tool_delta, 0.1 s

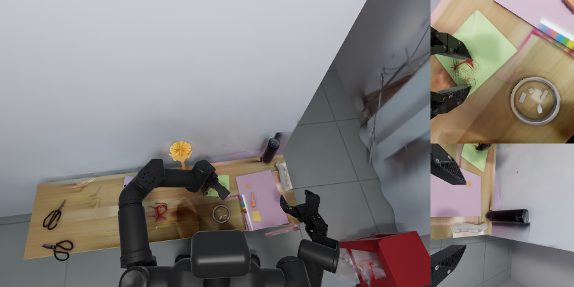R 340 1134 307, -19 57 80, 98 1 22, 108. L -45 1335 380, 0 100 0, -70 0 -72, 54. Camera 1353, -1 90 44, 100 1 0

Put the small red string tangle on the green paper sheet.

L500500501499501500513
